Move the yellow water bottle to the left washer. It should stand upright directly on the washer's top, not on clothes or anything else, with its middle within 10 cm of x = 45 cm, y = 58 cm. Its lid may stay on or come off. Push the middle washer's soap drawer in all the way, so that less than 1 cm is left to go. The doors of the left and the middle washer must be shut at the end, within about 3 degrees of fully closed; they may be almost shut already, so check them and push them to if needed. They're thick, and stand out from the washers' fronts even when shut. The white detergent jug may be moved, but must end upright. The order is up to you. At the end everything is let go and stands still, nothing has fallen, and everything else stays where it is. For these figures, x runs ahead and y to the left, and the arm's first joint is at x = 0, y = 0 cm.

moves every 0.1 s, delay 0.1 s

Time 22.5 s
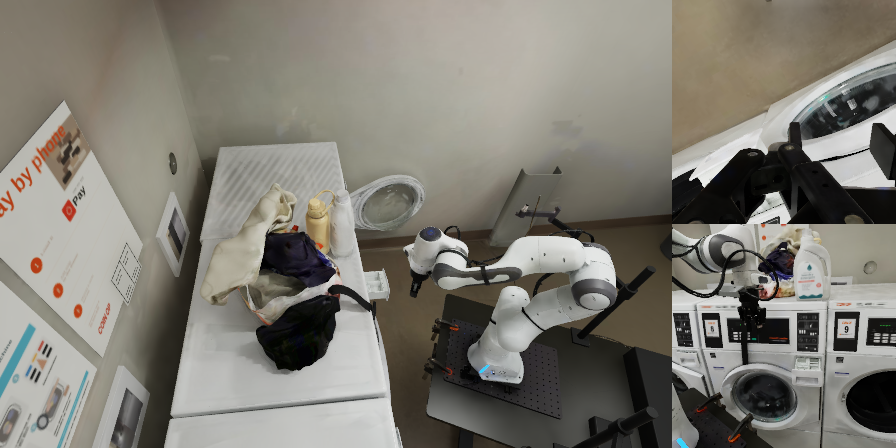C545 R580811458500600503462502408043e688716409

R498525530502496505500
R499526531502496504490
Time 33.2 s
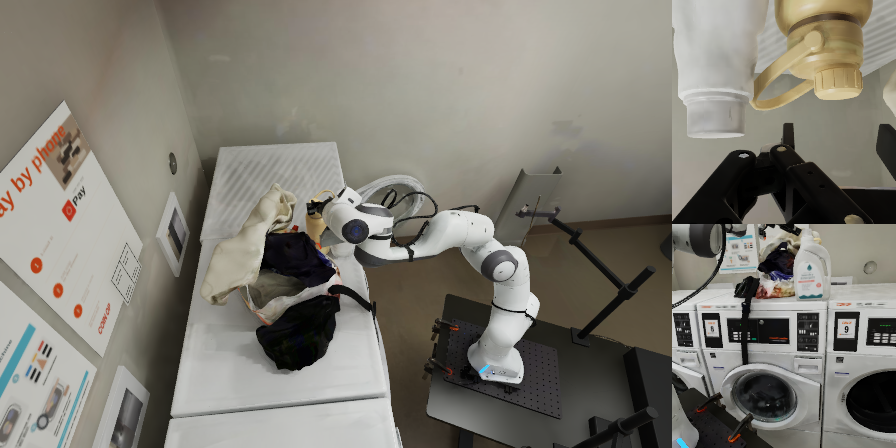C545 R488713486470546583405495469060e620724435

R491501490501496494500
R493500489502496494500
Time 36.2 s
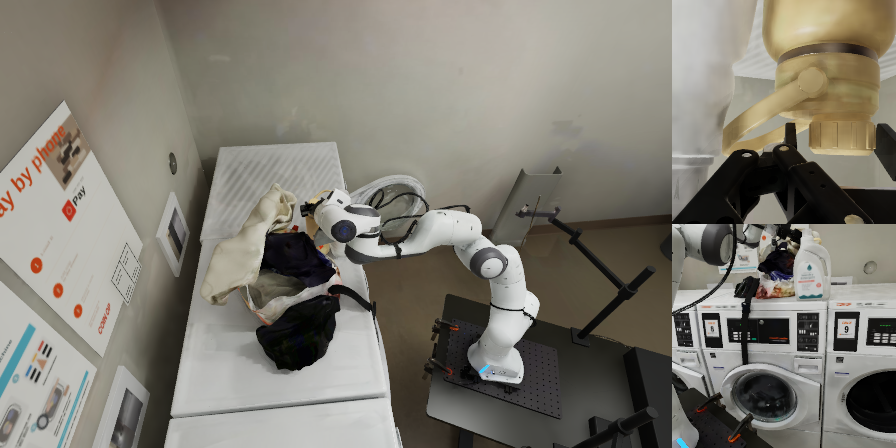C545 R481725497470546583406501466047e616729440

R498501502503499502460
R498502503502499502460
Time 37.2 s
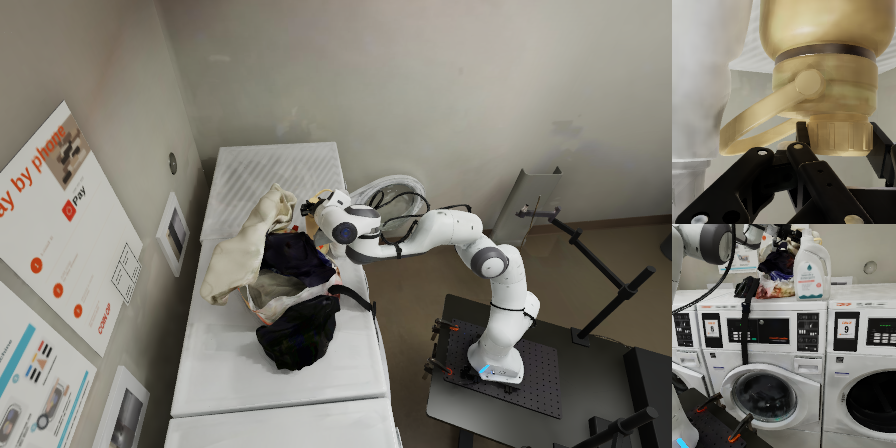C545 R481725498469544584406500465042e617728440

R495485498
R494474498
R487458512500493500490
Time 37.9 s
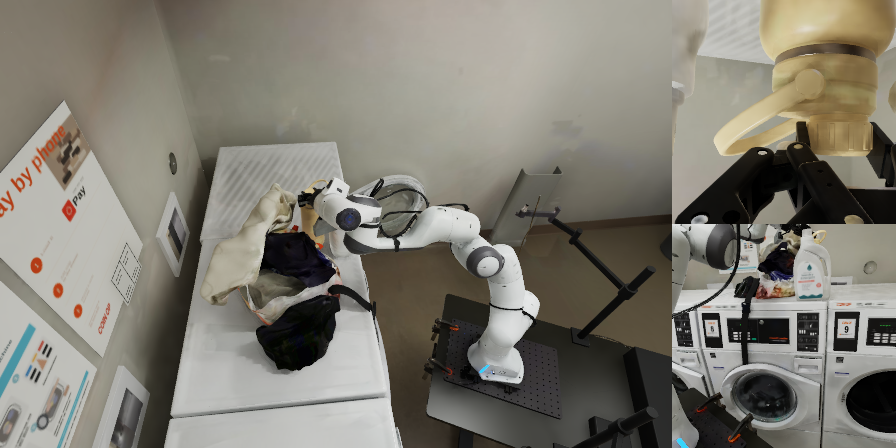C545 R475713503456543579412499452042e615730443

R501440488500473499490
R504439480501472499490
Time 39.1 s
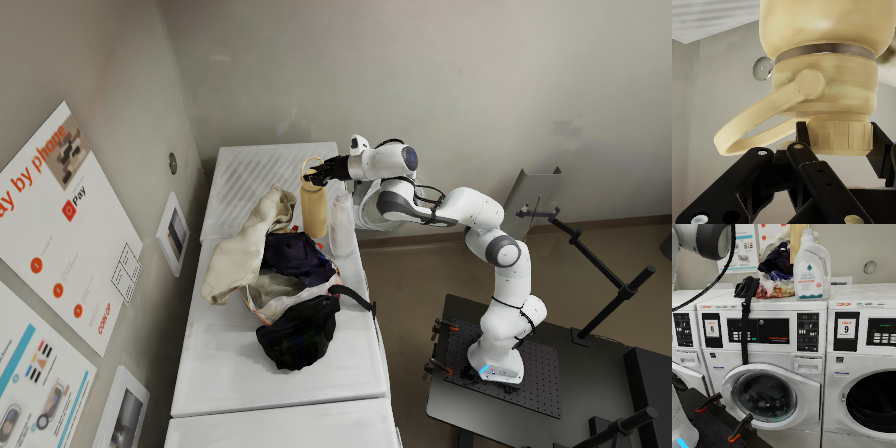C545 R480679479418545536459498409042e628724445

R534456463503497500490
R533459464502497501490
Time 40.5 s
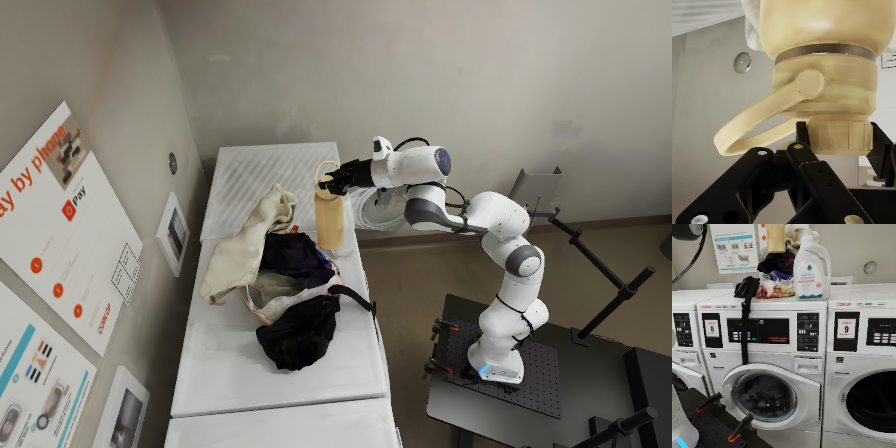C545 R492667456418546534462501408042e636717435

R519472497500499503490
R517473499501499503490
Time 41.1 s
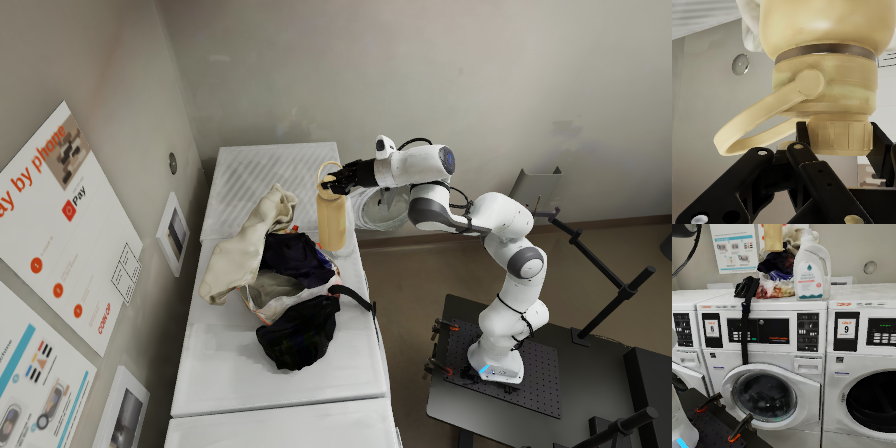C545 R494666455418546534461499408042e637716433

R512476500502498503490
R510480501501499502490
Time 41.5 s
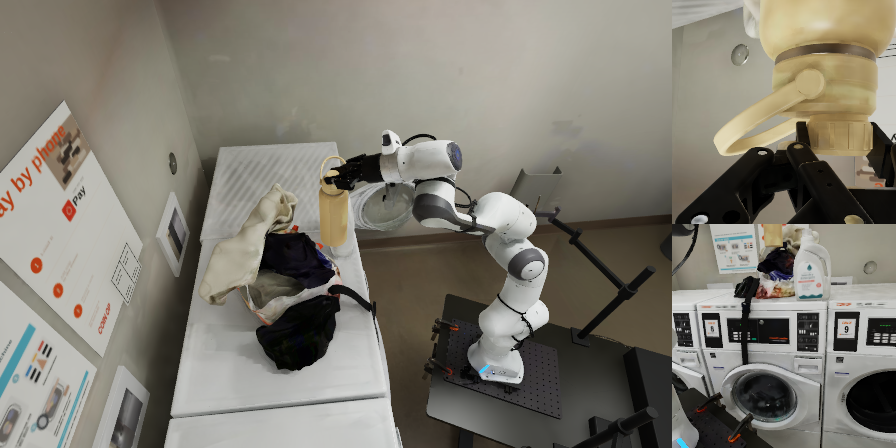C545 R497659455417543534462500407042e637716432

hold
R497504499
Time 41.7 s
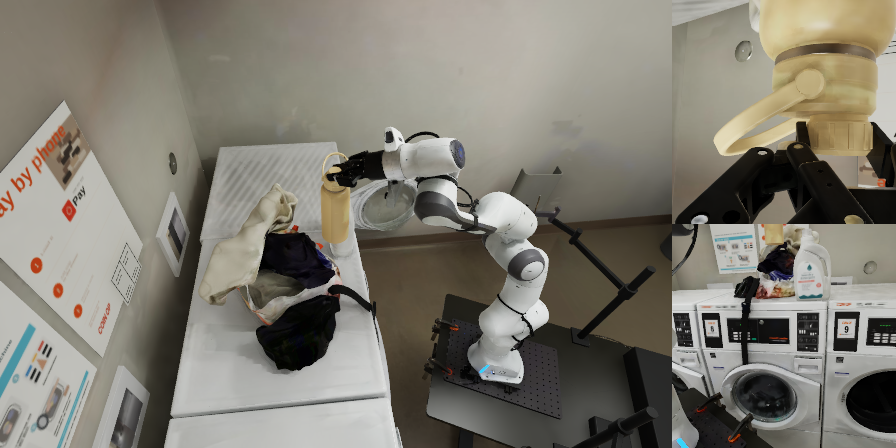C545 R498659455417543535462500408042e637716432

R497504499
R497503499
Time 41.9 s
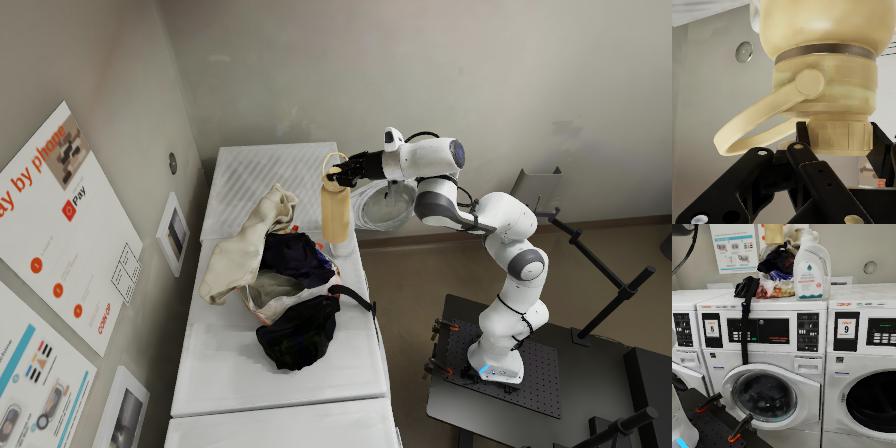C545 R498659455417544535462500408042e637716432

R497502499
R497502500
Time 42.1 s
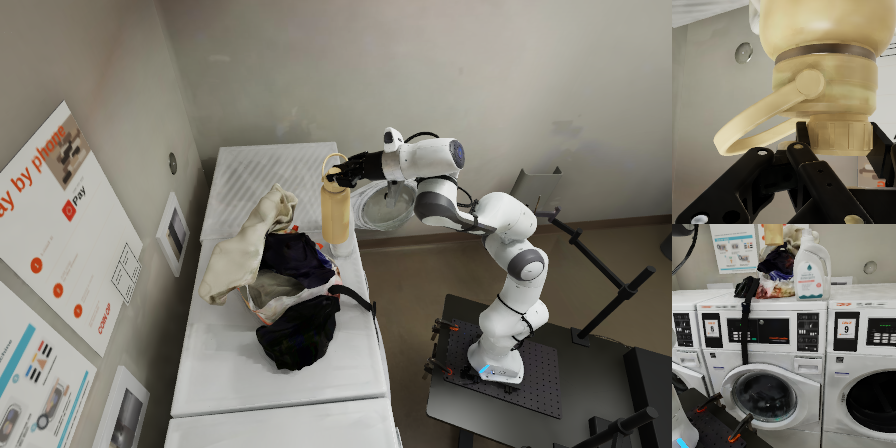C545 R497659455417544534462500407042e637716432

hold
hold
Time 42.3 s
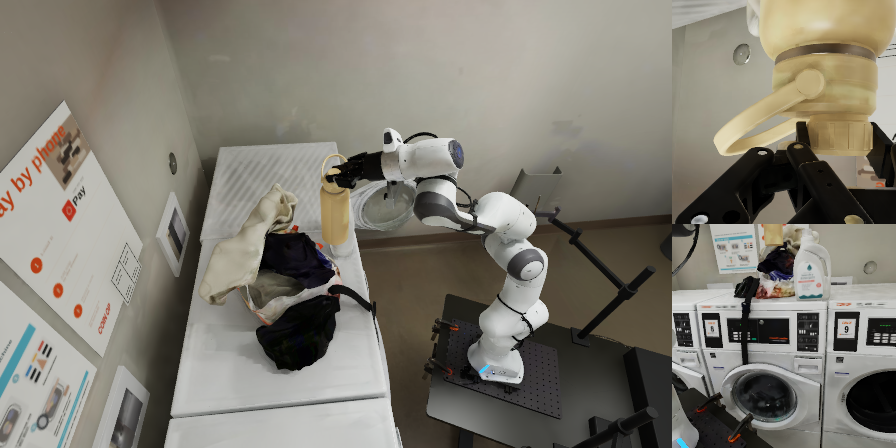C545 R497660455417544533463500407042e637716432

hold
R500498500
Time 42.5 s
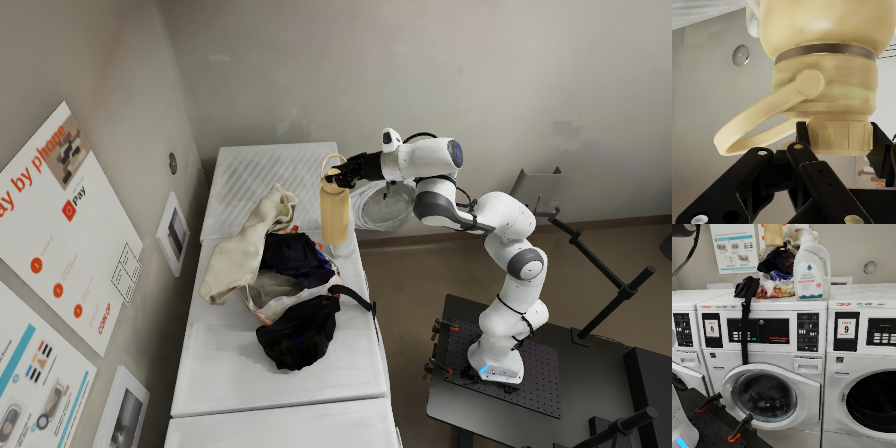C545 R497660455417544533463500407042e637716432

R501498500
R501498500
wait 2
R502502485501498501490
R504505470501496501490
R505509459501494500490
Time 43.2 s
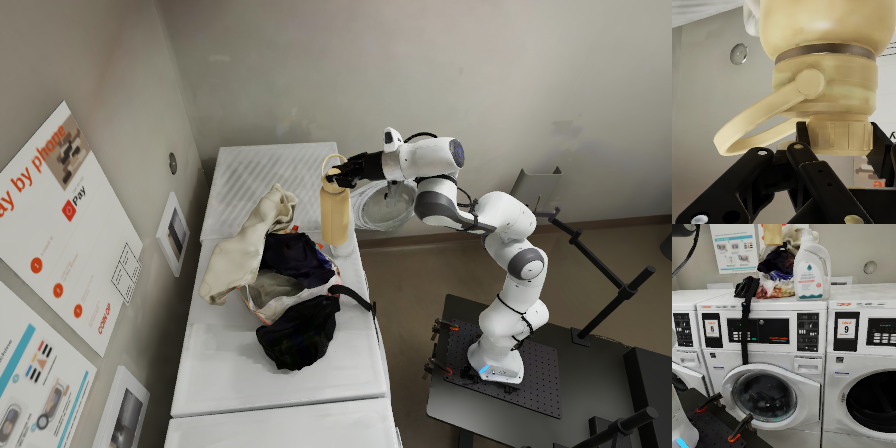C545 R498659452415543530466498406042e639716432

R503513466502496499490
R500517465502497499490
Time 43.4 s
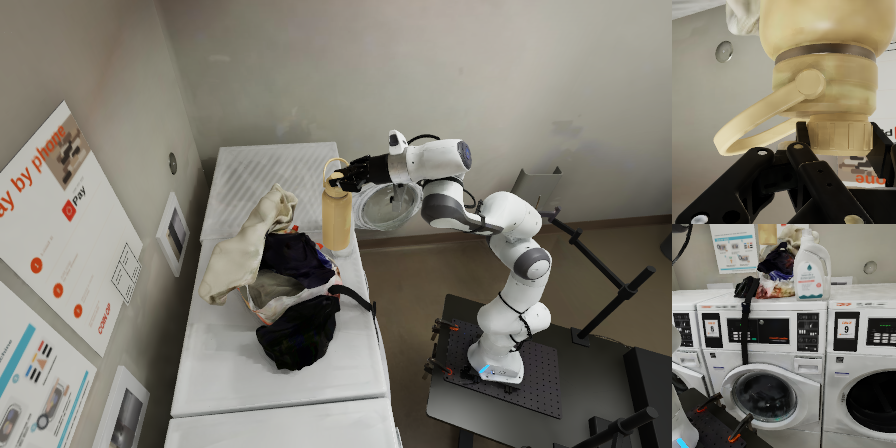C545 R499659447414543528469499405042e641715432

R499518464501497499490
R500517461500496500490
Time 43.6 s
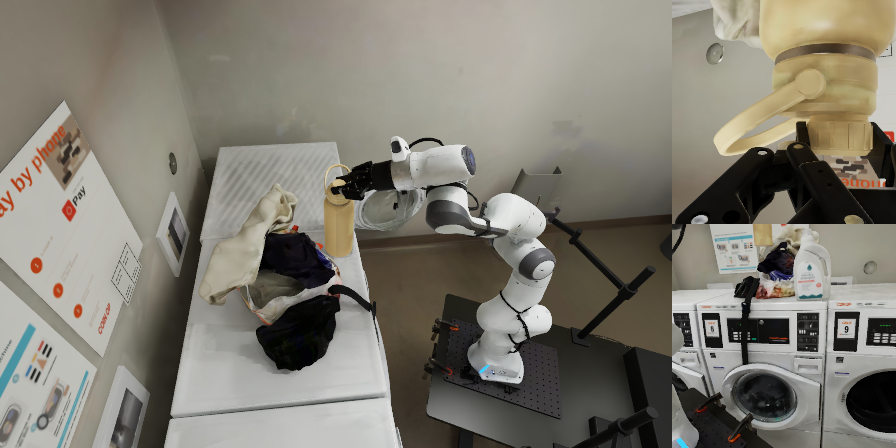C545 R500661439414544525472500404042e644714431

R500513470500497501490
R501512469500496501490
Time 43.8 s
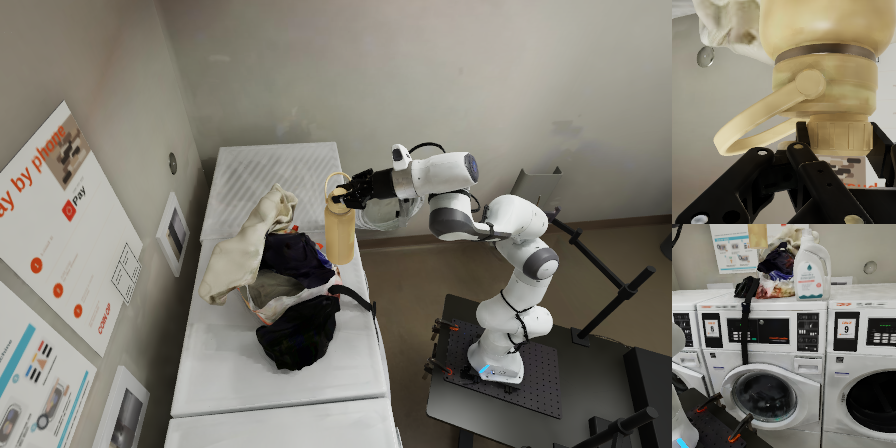C545 R501662434414545524474500404042e645714431

R502513468500496501490
R503513462500495502490
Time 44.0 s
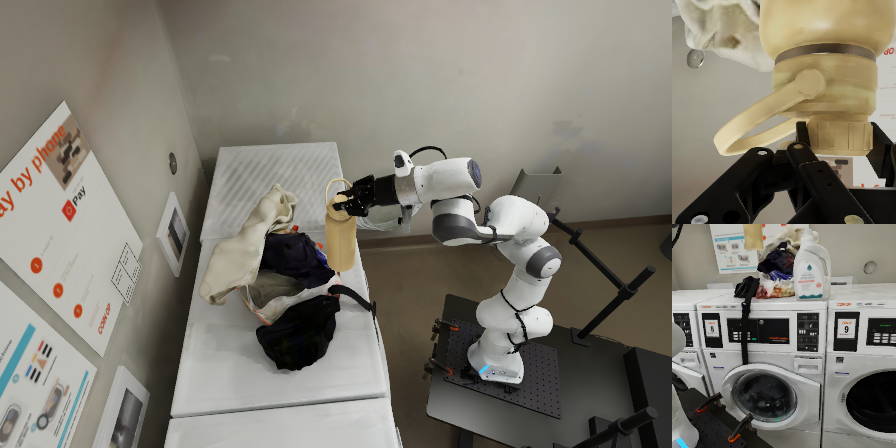C545 R501663429413545521476500403042e647714432

R502511470500496502490
R501512467500496502490
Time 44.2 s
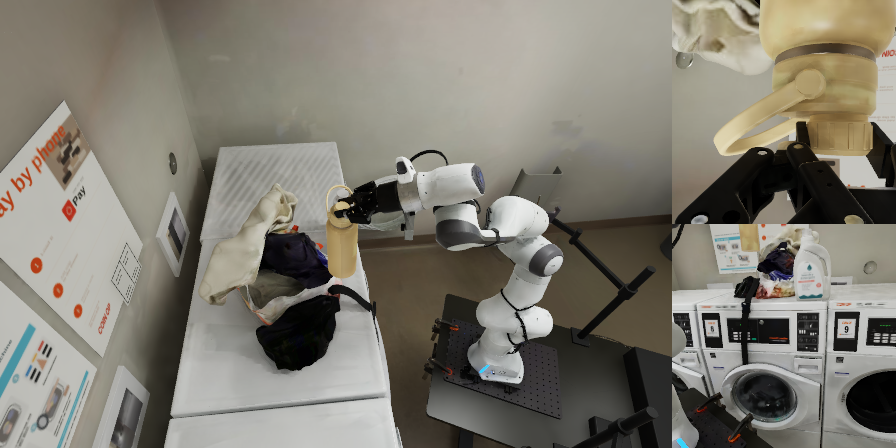C545 R503665421412545518480500402042e648714433

R501513466500496502490
R501514461500495501490
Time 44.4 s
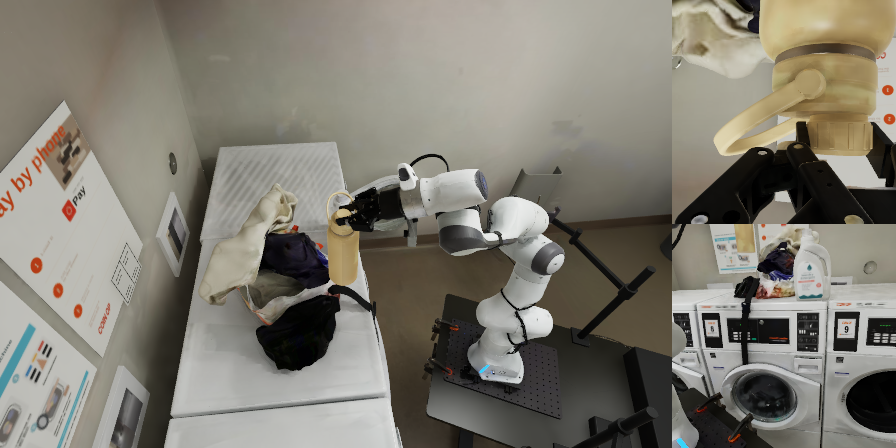C545 R503666417412545516482500402042e649714434

R500512469500496501490
R500512467500496502490
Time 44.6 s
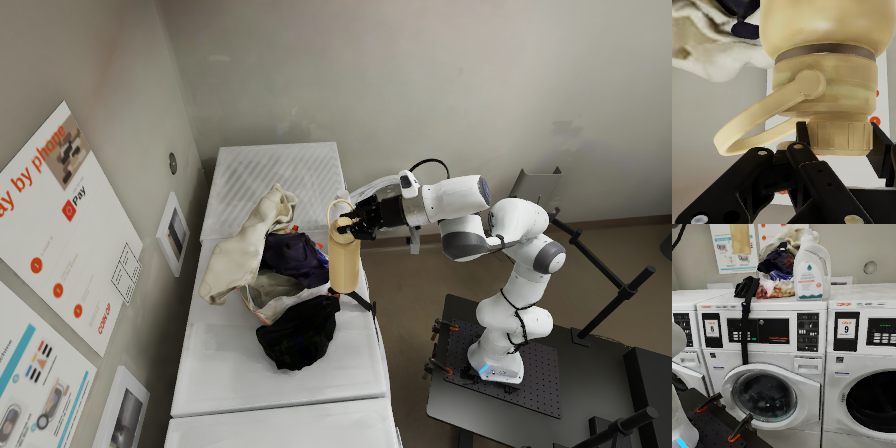C545 R504668411412545513485500401042e649714434

R499513465500496502490
R500515459500495502490
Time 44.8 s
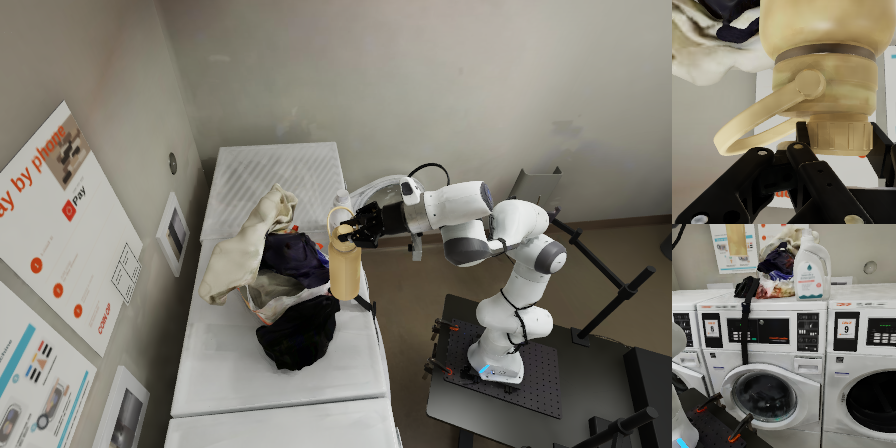C545 R504669406411545511488500401042e650714434

R500513467500496502490
R499513466500496502490
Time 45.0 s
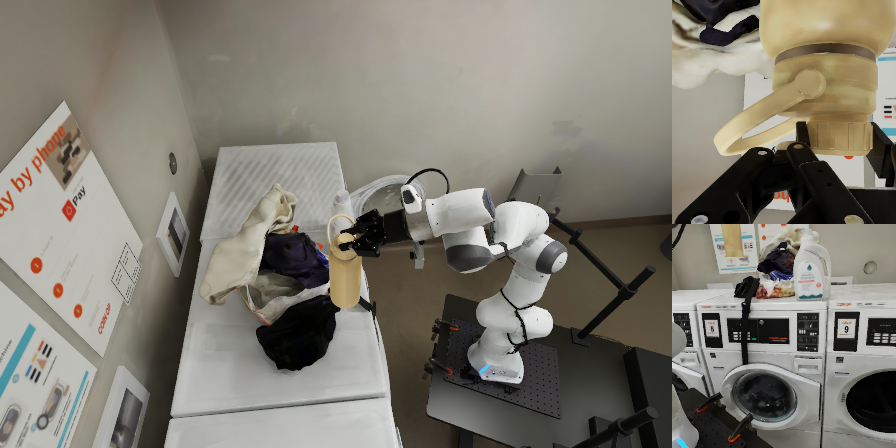C545 R504671400411545509491500400042e650714434

R499514464500495502490
R499516459500494502490
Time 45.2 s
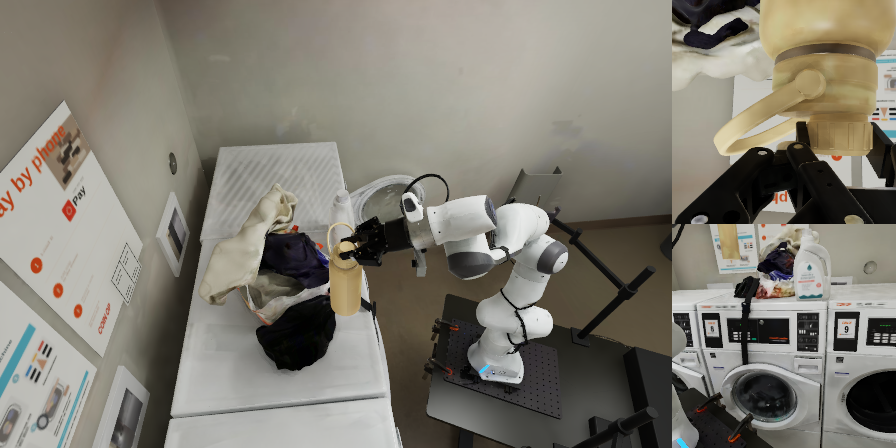C545 R504673394411545506494501400042e650714434

R499513467500496501490
R498514465499496501490
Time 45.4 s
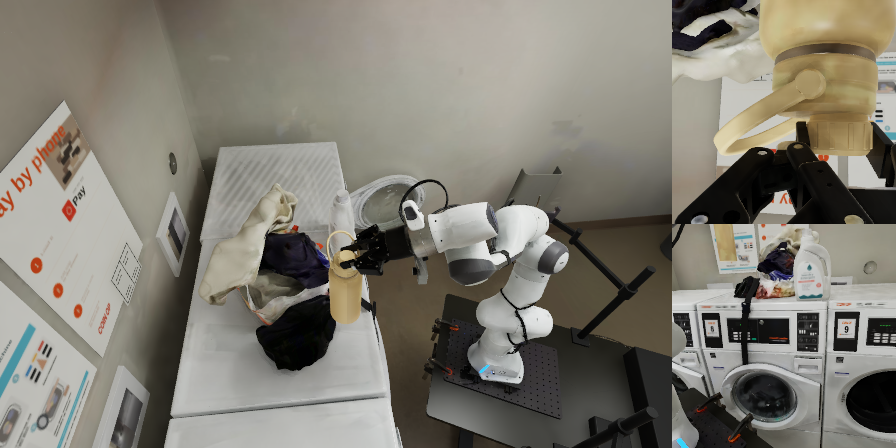C545 R505675387411545503497501400042e650713433

R498514463499496502490
R497516458499495502490
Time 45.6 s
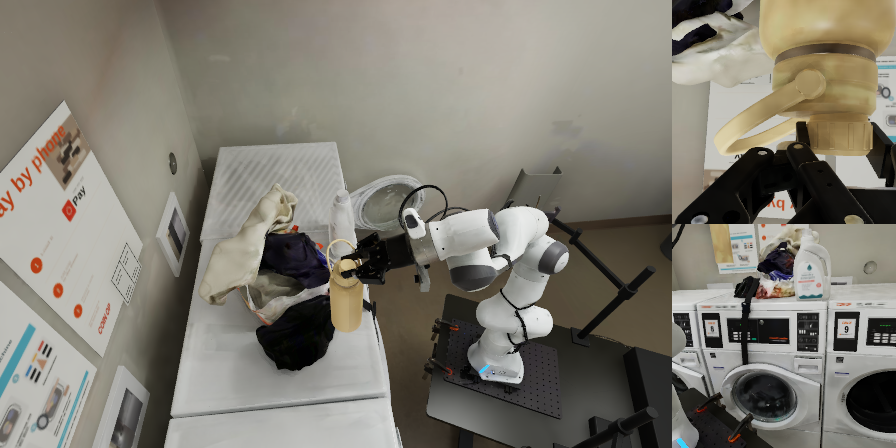C545 R505676384411545501499500400042e650713433

R496514466500496502490
R496515464500496501490
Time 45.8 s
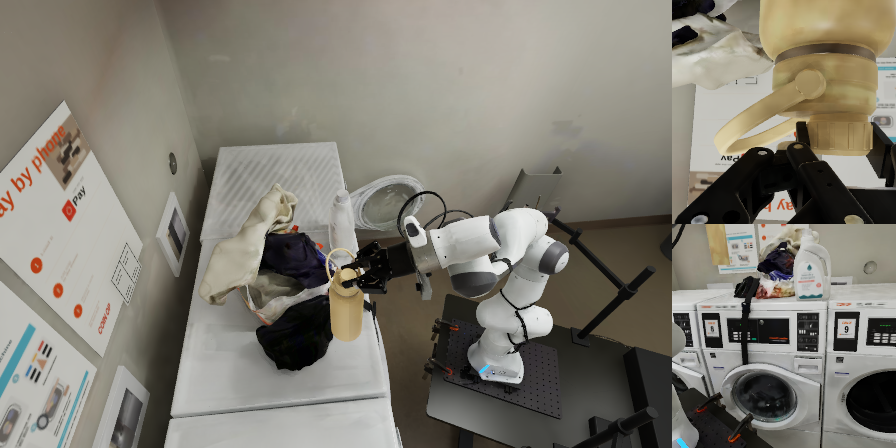C545 R505679378411545498503500400042e650713433

R495515463500496501490
R495516458500496501490
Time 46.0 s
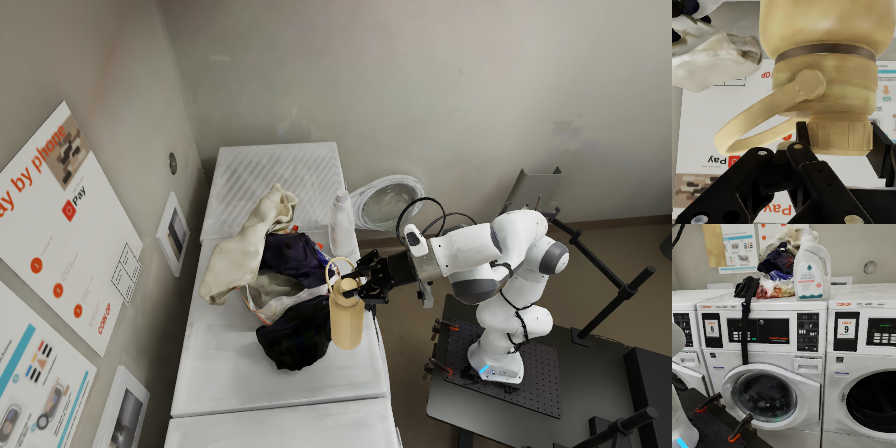C545 R505681373411545495506501400042e649713432

R494514466499497501490
R493515464499497501490
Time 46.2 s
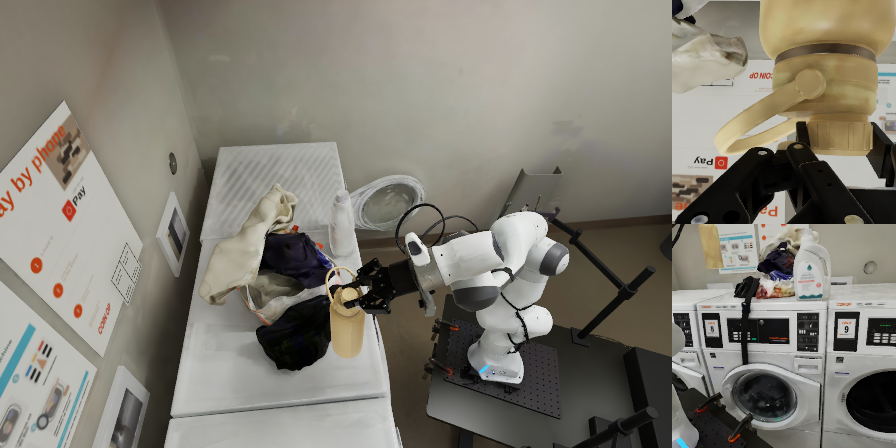C545 R506682367411545493509501400042e649713431

R492516462498496501490
R492518458498495501490
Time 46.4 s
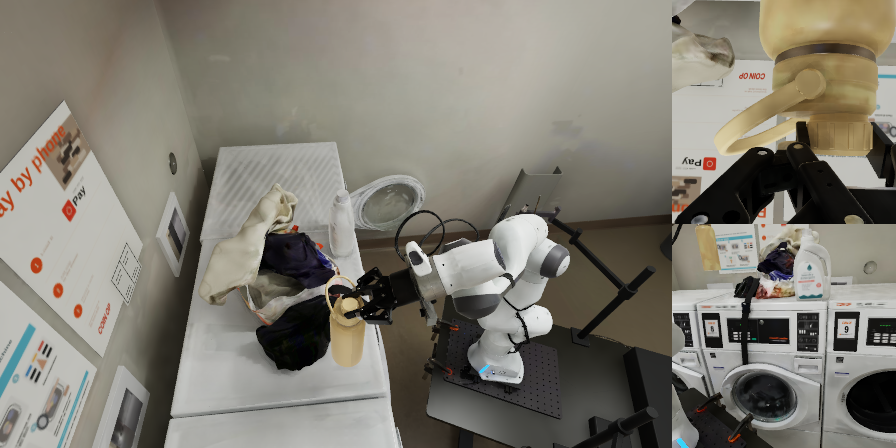C545 R506684361411544491511502401042e648713429

R493515466498496500490
R493516465498496500490
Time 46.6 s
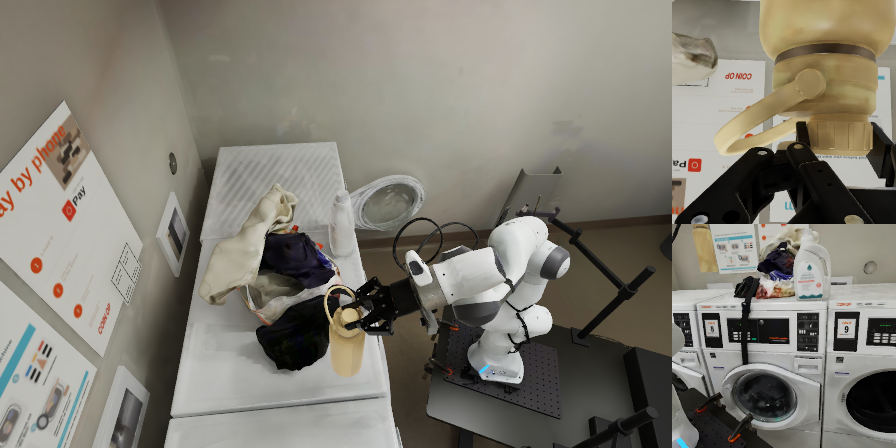C545 R506686355411544488514501401042e648713427

R493516463498496500490
R492517459499495500490
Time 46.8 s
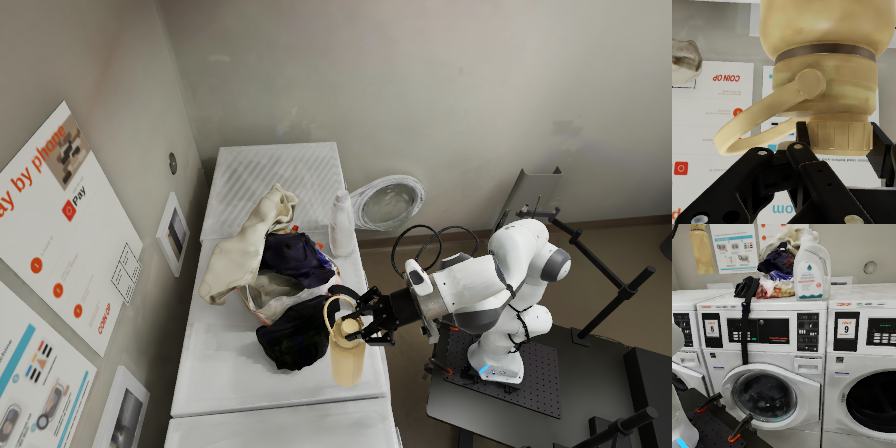C545 R506688350411544485517501401042e647713425

R492515467499497500490
R492515466500497500490
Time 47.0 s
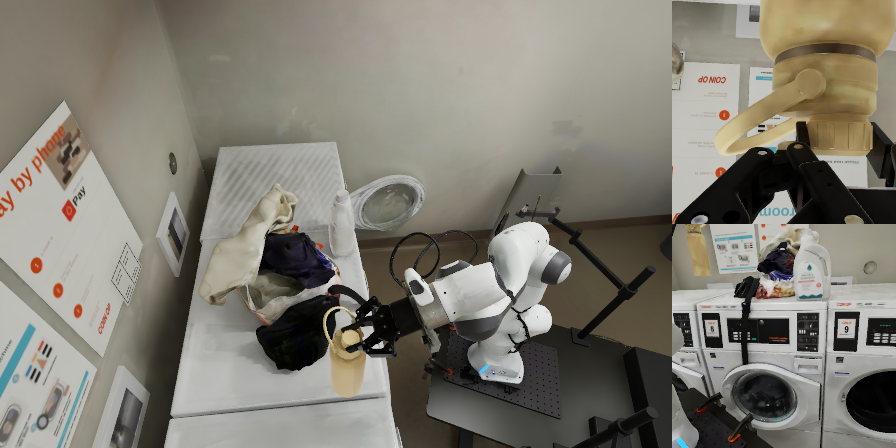C545 R506691342412544482521500402042e647712422

R492515464500496500490
R492516460499495500490
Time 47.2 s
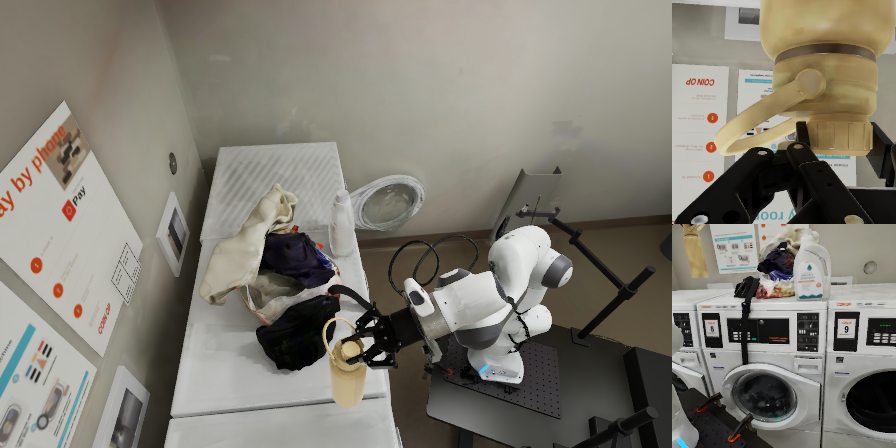C545 R506694337413544480523500403042e646712419

R491512469500496501490
R491516470500497501490
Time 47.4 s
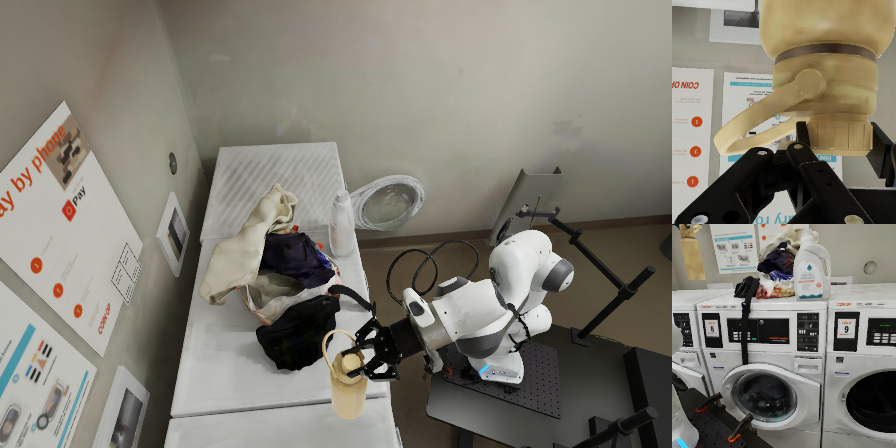C545 R506696330414544476526500404042e646712416

R491521470500497501490
R491526468500497501490
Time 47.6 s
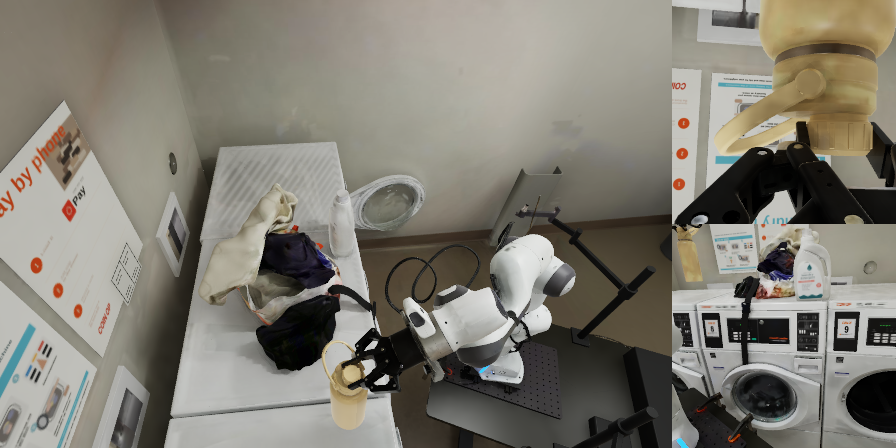C545 R506698325414544474528500404042e646712413

R491522476
R491529482
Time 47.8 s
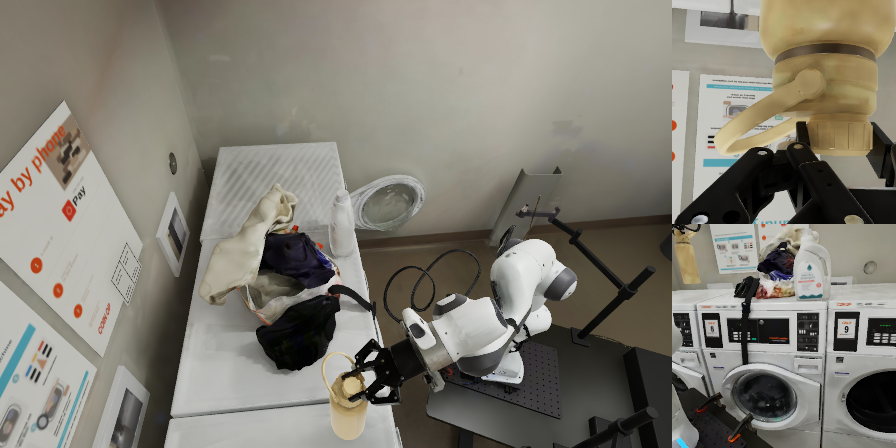C545 R507701321414544473530500405042e646713411

R491535488
R492539491
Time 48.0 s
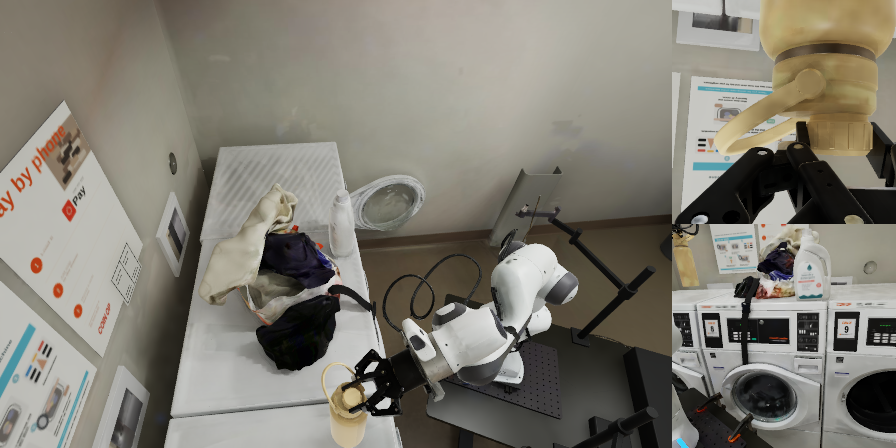C545 R507706317415544472532501405042e646713409

R492536494
R492532499
